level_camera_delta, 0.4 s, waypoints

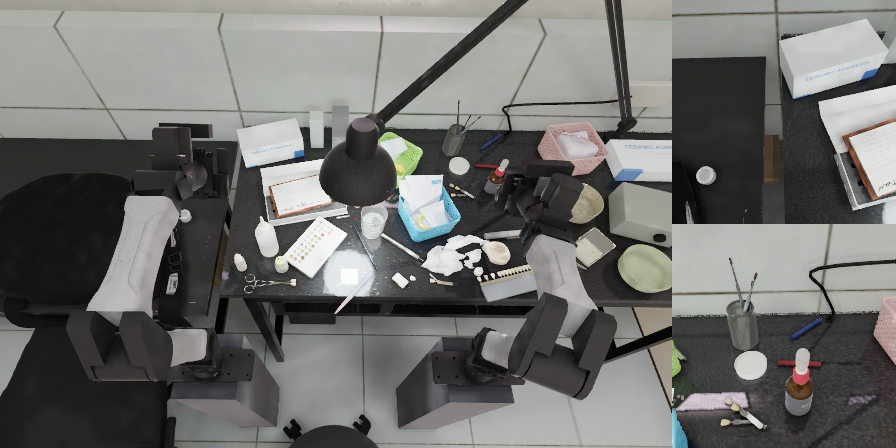R 424 773 544, 6 40 92, 100 -1 -6, 64. L -274 718 519, 0 69 72, 100 1 -2, 74. Camera 929, 1 86 51, 100 -1 0

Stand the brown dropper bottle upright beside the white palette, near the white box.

R514551496499496502501
